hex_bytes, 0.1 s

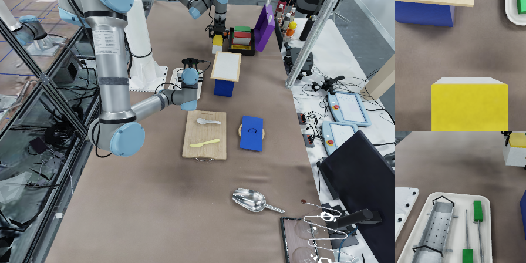R -33 818 928, -2 71 70, 100 1 2, 45. L 156 852 1381, 0 100 1, -100 0 10, 71. Camera 994, 1 82 57, 100 -1 0

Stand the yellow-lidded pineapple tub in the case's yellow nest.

8008008008008008007CE8008057F9800800800A4C
